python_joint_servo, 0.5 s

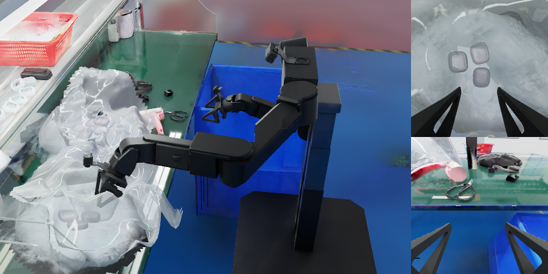R joints 15 5 -3 -123 -5 0 41, 368 -227 4, 92 0 -39, 1 -100 1, 99. L joints 84 -61 -84 70 72 33 -59, 561 579 180, 49 42 -76, 43 -88 -21, 67. Camera 103 1563 1107, 12 -82 -56, -99 -15 0
right.servo_j([0.254, 0.088, -0.044, -2.141, -0.084, -0.006, 0.713])
right.gripper.move(0.099)
left.servo_j([1.468, -1.072, -1.467, 1.221, 1.265, 0.576, -1.026])
left.gripper.move(0.067)

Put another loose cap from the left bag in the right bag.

right.gripper.move(0.100)
left.servo_j([1.345, -1.103, -1.427, 1.278, 1.300, 0.594, -0.749])
left.gripper.move(0.068)
